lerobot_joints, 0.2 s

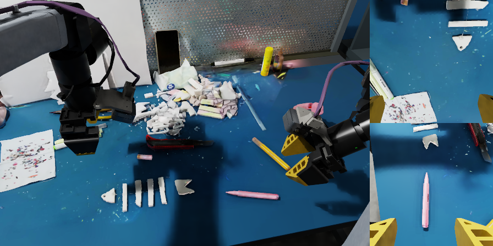R joints -31 102 70 -79 -42 -119, 265 -258 123, 11 72 -69, 99 -16 -1, 50. L joints -15 111 99 -79 0 70, 351 135 143, -1 1 -100, -100 -8 1, 83. Camera -90 -30 579, 72 -5 -69, -7 -100 0
{"right_j1.pos": -30.8, "right_j2.pos": 101.8, "right_j3.pos": 69.7, "right_j4.pos": -79.4, "right_j5.pos": -42.4, "right_j6.pos": -119.4, "right_grip.pos": 53, "left_j1.pos": -15.4, "left_j2.pos": 110.9, "left_j3.pos": 99.2, "left_j4.pos": -79.1, "left_j5.pos": -0.3, "left_j6.pos": 70.2, "left_grip.pos": 90}

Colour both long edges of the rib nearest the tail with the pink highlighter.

{"done": true}
